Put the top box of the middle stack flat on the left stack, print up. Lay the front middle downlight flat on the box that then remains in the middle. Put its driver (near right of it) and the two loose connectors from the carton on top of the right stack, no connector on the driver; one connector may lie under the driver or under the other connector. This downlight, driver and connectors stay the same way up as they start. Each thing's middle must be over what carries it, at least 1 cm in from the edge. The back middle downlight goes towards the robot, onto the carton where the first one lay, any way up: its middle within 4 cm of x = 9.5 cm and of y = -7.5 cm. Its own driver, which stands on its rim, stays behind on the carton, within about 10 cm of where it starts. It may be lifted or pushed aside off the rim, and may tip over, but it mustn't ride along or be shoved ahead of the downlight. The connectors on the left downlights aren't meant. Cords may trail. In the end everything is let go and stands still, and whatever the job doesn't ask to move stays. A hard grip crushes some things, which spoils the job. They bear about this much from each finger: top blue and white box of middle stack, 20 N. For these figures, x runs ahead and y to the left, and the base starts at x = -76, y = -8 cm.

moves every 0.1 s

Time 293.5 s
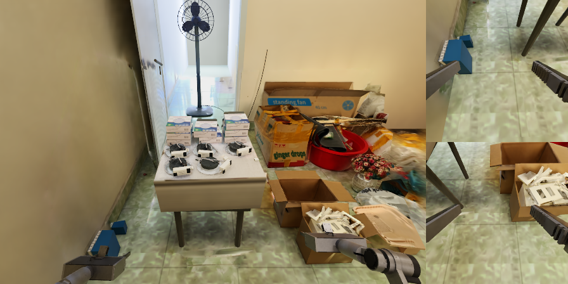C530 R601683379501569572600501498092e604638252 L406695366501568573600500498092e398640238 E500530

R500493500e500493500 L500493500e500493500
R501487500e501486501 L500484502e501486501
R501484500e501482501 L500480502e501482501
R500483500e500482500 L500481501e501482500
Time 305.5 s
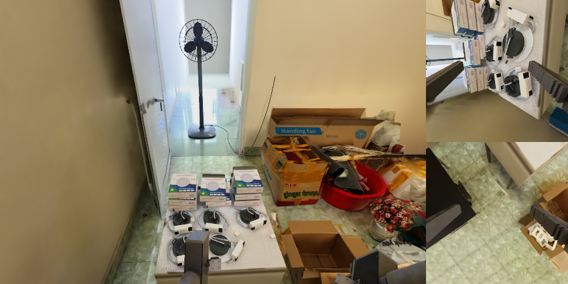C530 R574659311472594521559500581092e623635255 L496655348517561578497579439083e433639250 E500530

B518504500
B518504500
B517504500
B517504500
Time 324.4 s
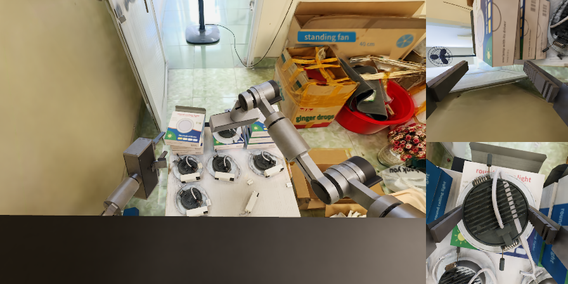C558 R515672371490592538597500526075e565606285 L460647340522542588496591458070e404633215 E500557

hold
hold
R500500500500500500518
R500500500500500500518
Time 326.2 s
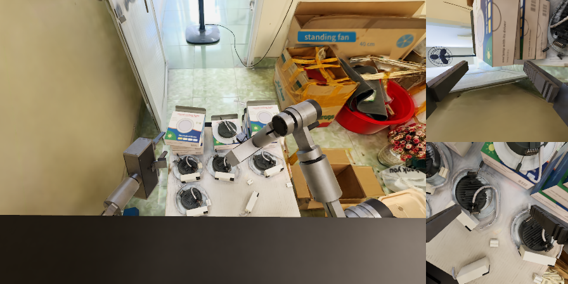C558 R525664333481594527579499561092e580625266 L460647340522542588496591458070e404633215 E500557

R518508437497482497500
R517508437496482498500
R517507437496482498500
R514506449498485498500
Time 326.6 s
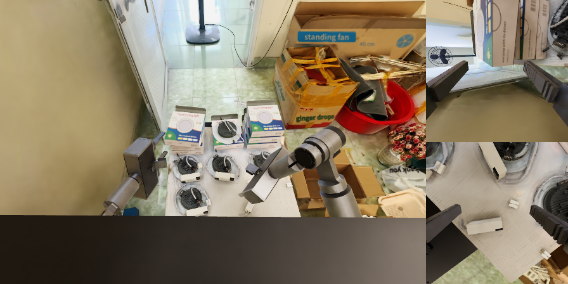C558 R532667307478596517561499580092e590631254 L460647340522542588496591458070e404633215 E500557

R511505461498489499500
R506503480499495499500
R502500496
hold
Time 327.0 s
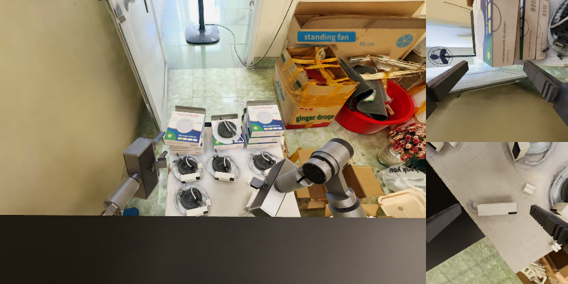C558 R534668299478597515555500584092e594633249 L460647340522542588496591458070e404633215 E500557

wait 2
R501512500500496500500
R502525501500492500500
R504529500499495500500
R502527499499498500500
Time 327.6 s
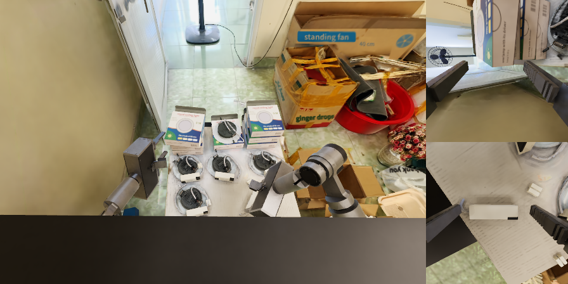C558 R535677300477596514549499587092e597633247 L460647340522542588496591458070e404633215 E500557

R501521499
R500515499
R500508500
R500502500
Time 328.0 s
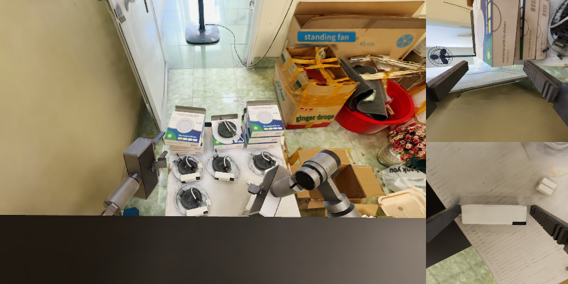C558 R535682300477596513548500588092e599634245 L460647340522542588496591458070e404633215 E500557

hold
hold
R500500499500500500460
R501500499500500500460
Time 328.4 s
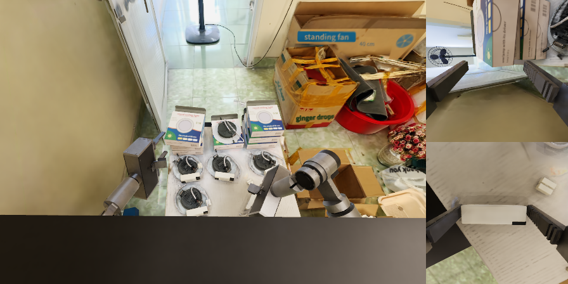C558 R535682300477596513548500588076e599634245 L460647340522542588496591458070e404633215 E500557

R500500500500500500460
R500500500500500500460
R500499500500500500460
R500500500500500500460
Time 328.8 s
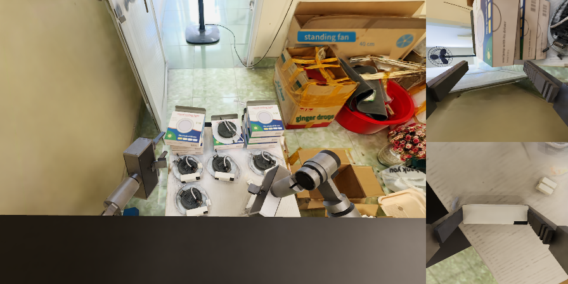C558 R535682300477596513548500588071e598633245 L460647340522542588496591458070e404633215 E500557

R500486500
R500471500
R501455506
R503445510
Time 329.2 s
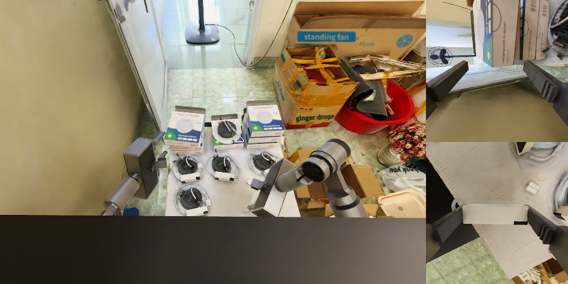C558 R536669300478597512548500588071e596632251 L460647340522542588496591458070e404633215 E500557

R510453529501508501490
R516467545501516500490
R519474553500518500490
R519478556500517501490
